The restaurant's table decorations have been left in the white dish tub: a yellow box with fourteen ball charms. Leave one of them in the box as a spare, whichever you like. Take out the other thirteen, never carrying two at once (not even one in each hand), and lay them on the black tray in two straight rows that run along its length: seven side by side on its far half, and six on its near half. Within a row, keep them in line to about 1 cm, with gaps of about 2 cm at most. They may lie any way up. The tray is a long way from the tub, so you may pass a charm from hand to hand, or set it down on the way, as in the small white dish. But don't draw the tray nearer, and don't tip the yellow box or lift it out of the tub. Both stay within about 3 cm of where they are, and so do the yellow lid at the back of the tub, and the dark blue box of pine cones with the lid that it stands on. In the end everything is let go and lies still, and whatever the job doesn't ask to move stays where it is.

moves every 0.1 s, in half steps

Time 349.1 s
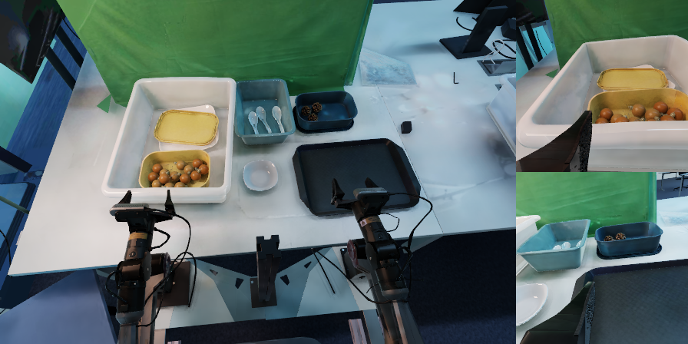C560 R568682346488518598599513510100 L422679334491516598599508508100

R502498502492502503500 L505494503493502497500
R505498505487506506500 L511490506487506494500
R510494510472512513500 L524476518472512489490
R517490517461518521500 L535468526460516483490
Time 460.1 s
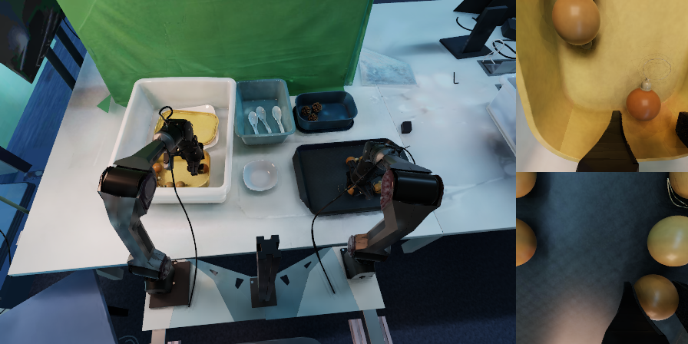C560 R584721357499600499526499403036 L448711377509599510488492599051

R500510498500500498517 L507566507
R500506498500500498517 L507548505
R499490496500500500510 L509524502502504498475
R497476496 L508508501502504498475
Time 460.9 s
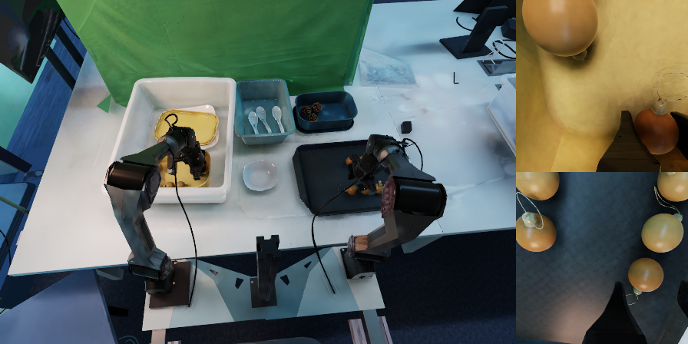C560 R584711358499600500526501404051 L448719378509599510488491599036

R501464494 L500418490500506500490
R501478494 L496390491502508500490
R501488496 L495396493511536504490
R502490498 L492412491518564511490
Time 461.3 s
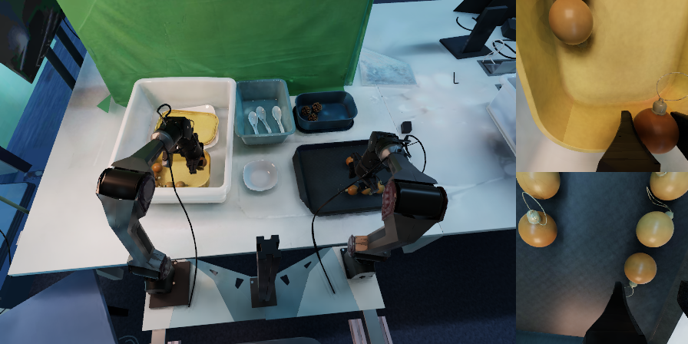C560 R584709358499600500526500403051 L449705377510599512498488599036

R502490498 L491426494525582514490
R502490498 L489430494525588516490
R500492500 L490434492525590516490
R500494500 L490436490526592518490
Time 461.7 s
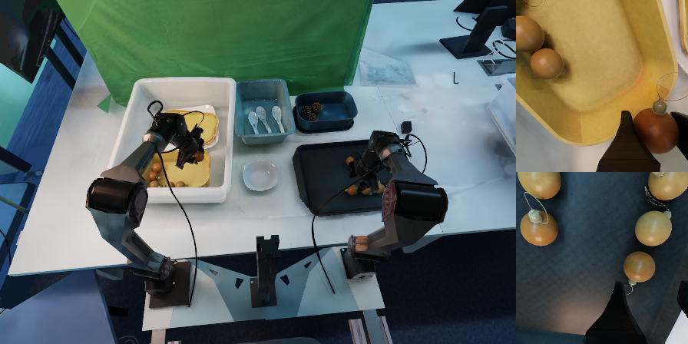C560 R584708358499600500526500403051 L448696377511597520540477589036

L488438490526592518490
L488438488525590516490
L492440487523586514490
L494442487523582512490
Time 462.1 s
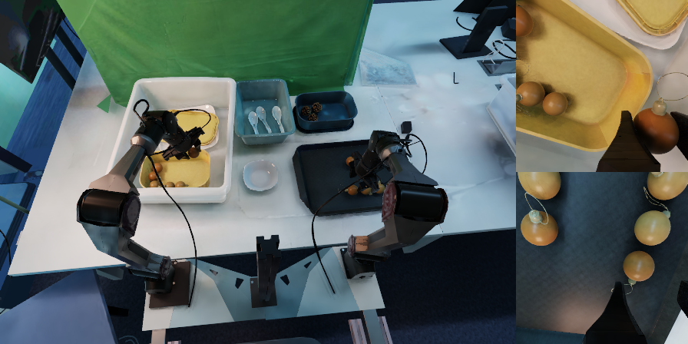C560 R584708358499600500526500403051 L446687375516595526583472549036

L496456491516554507490
L499468496509528504490
L500478500506510501490
L500480500
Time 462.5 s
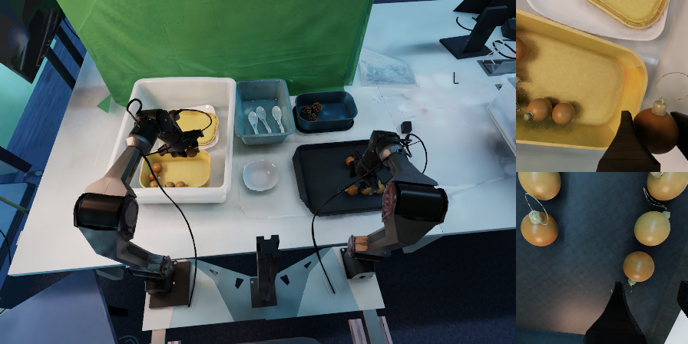C560 R584708358499600500526500403051 L446684374519595527590473533036

L500482500
L500482500
L500484500
L500490498
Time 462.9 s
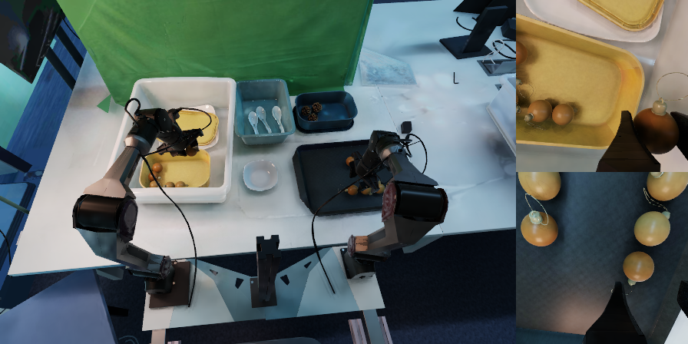C560 R584708358499600500526500403051 L446683374519594528591472532036

L500494498
hold
hold
hold
R522496510 L524492500502508502490
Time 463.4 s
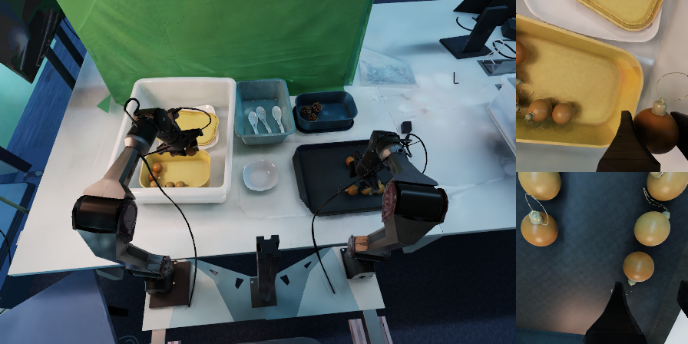C560 R584707358499600500526500403051 L446682374519594529591472531036

R542490521 L551484499505516503490
R558494530 L601474496509532504490
R565502531 L637470491512544508490
R544506518 L659480491514550510490
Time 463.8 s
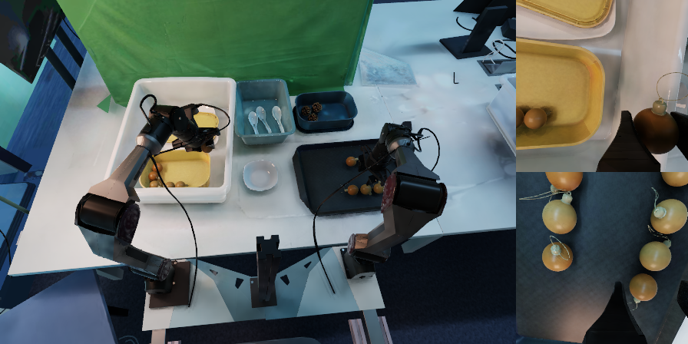C560 R592706362500600501525501403051 L460677373523592531595471515036

R523508506 L667498492512550512490
R508508499 L670522493512550512490
R504506497 L670536495514552512490
R504506497 L668554497518552511490
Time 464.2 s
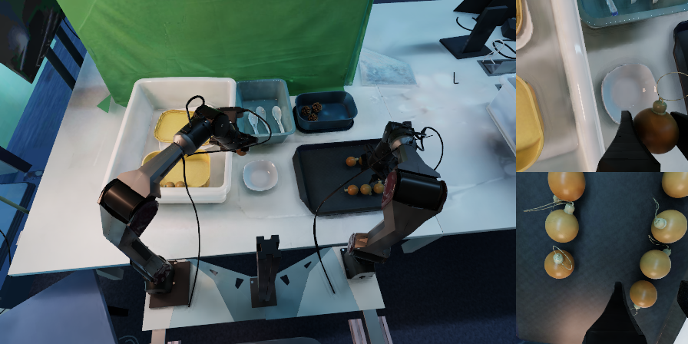C560 R594706364500600501526501403051 L488677371528592529596476484036

R504506497 L667564500520554511490
R502506498 L667572500520554509490
L666576498520556509490
L664578498520556509490
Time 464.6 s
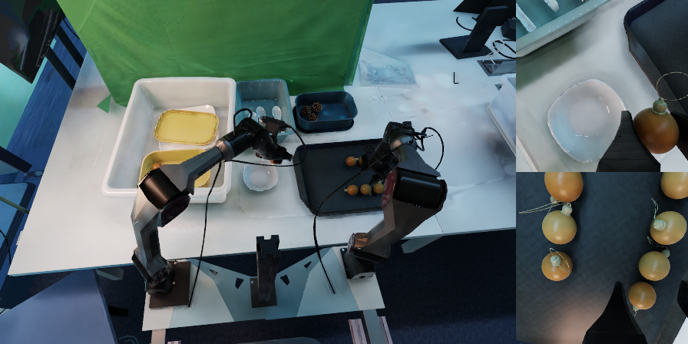C560 R595706363499600500526500403051 L518690369533590527585484450036

L664578496520556509490
L662582495520556509490
L659586493522556508490
L633604492518546509490
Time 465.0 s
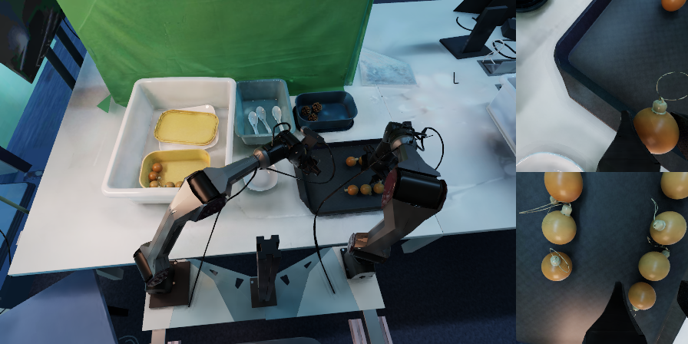C560 R595706363499600500526500403051 L544703369539589525566493425036

L602622489514536508490
L557606491507522507490
L530582497505510503490
L516542501504504499517
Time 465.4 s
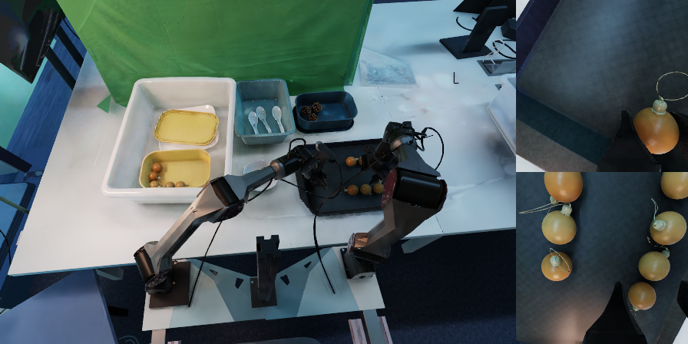C560 R595706363499600500526500403051 L552718368538590523556497417036

L514516501504502497517
L510512498504502499510
L508512499
L508512499
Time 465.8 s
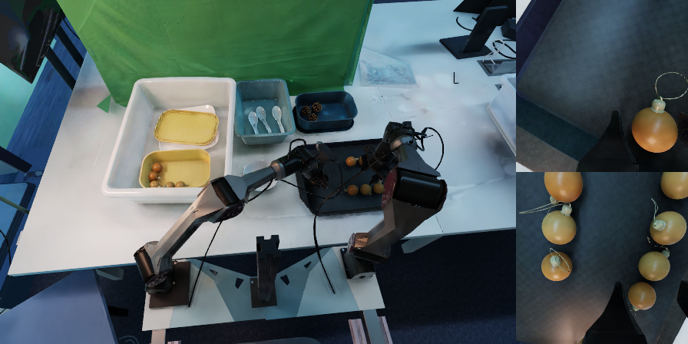C560 R595706363499600500526500403051 L553719368539589523556497417051

L508512497
L501486494
L494458491
L457418490498490500500
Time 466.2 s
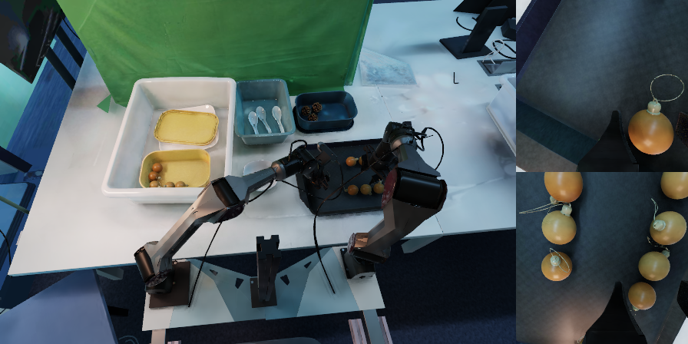C560 R595706363499600500526500403051 L554719368539589524555498417051

L420382486494480501500
L378384490492468501500
L351404495490460502500
L331428501489456504500
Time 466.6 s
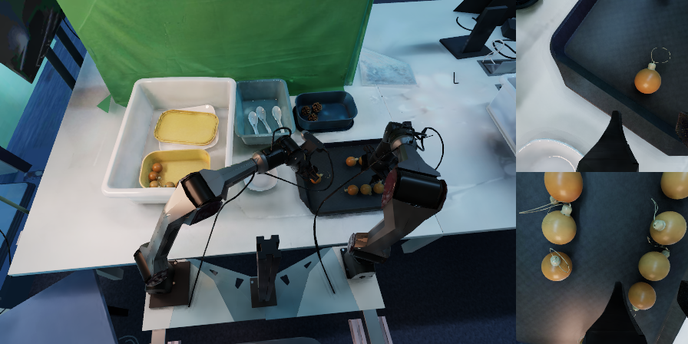C560 R595706363499600500526500403051 L536699365535590527567496426051

L327436501488454502500
L329434499490454502500
L329434497490456502500
R474500505 L326440495488456502500
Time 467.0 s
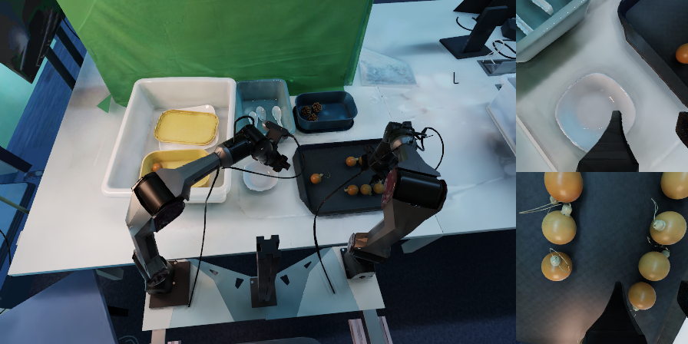C560 R595706363499600500526500403051 L509687365528591531583493445051

R448500507 L324446492489456504500
R395502515500502500508 L321458488487456505500
R355502521500502500508 L320468484486456503500
R334500525502502498509 L322482482486456503500
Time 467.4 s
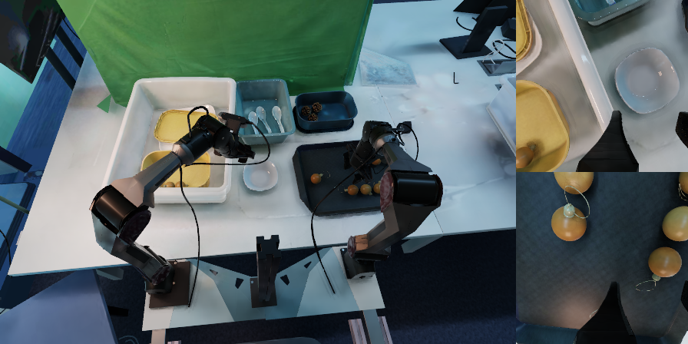C560 R581707365499600499526499404058 L484679365520593532593493464051

R328498526504502497506 L325490479486456501500
R362496525504502497505 L358496479488466500500
R396496523 L390500480490474500500
R446496516 L440502483492486501500
